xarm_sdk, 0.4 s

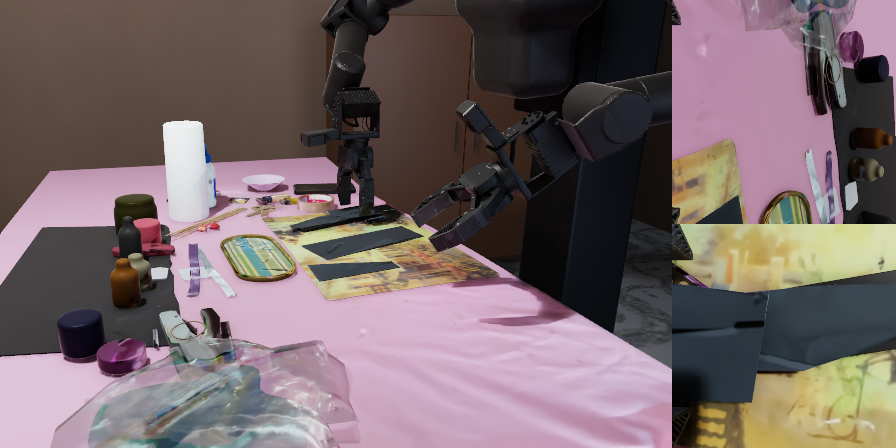R 217 -242 21, 0 0 -100, 15 -99 0, 93. L 268 220 112, 80 -14 -59, -17 -99 1, 108. Camera 619 1014 407, -26 -92 -30, -96 27 0
right.set_servo_cartesian([217.4, -242.3, 20.7, -179.8, -0.3, 8.7])
right.set_gripper_position(731)
left.set_servo_cartesian([267.6, 220.0, 112.4, 179.1, -54.1, -8.8])
left.set_gripper_position(850)

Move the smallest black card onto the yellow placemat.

right.set_servo_cartesian([215.2, -241.8, 18.2, -179.9, 0.1, 8.7])
right.set_gripper_position(458)
